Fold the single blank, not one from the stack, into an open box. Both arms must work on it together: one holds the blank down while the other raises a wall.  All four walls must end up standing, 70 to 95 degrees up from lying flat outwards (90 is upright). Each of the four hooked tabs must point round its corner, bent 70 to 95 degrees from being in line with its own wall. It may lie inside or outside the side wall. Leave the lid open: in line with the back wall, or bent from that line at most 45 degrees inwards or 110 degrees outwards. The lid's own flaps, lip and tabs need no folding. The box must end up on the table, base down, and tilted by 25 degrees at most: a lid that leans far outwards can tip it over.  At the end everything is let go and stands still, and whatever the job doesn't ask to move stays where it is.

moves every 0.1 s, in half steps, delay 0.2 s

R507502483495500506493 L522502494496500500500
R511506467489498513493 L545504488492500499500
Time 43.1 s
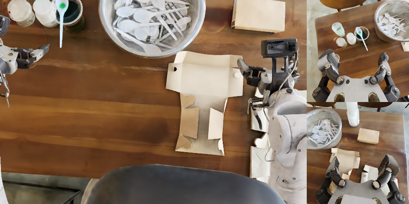C581 R567707311494559581600500507120e575702188 L419702323526558577594502467121e413695202

R520506456487498515484 L567504484490502497489
R524506452485500515488 L571506484488504499489
R526508450483500515493 L575504484488504499493e501500510
R515504469491500509500e529490484 L547500490492502499500e488496505
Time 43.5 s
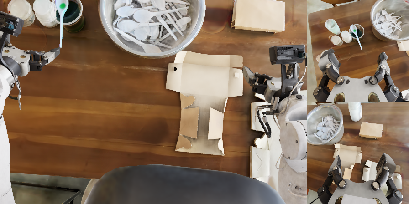C581 R569709304487564575599511508106e576701185 L427704320526563573594499467114e415696203

R518504470491500509488e538486479 L547504488492502501493
R518508456485498513488 L561508485490502499493
R526508450483500515493 L577508482488504497495
R517504468491500511500e540478475 L547504490492502499500e483494513
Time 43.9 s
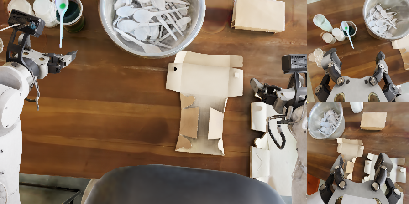C581 R571709297480569570598520508098e580699182 L436705318526568568594497467107e415696204

R518504470491500509488e552472470 L549502492494502499492e475492516
R520510454485498513488 L557510485490502501493
R526512448483498515493 L575510480486504499500
R519508468491500509500e538472473 L547504488492504499500e490496521
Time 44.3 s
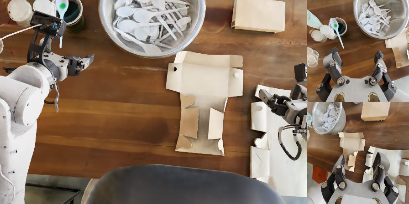C581 R574710288471573562594532506084e587695177 L450707314528573562594492467098e414696207

R518506470491500509488e548464470 L547504492494504499492e482492524
R518512452483498513488 L555514485488502501492
R526512448481500516493 L573514482486504499495
R518506470489500509500e532468475 L547506490492502499500e492494527
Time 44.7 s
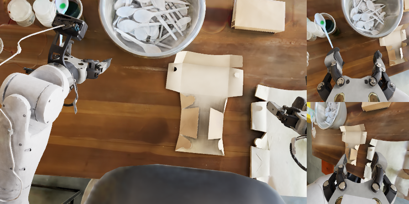C581 R577712280463574555591542505072e593690171 L461709311529578556593489466091e414695212

R516504477493500507491e540460475 L547508490492502499493e484490529
R515508465489498509491 L555514485490502501493
R519510460487500513494 L571516482488502499500
R512506477493500507500e528466480 L547510490492502499500e499492530
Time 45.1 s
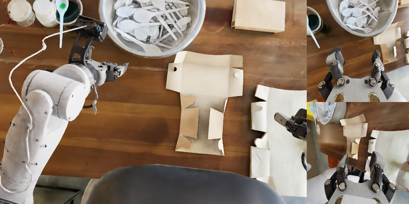C581 R580713272456575548587550501063e598685167 L472711309530582549593485467084e415694218

R507504493e537458483 L547510490492502499492e489488537
R503504494 L553514488490502501492
L571516480486504499500
Re527468492 L543510488492502499500e490482543
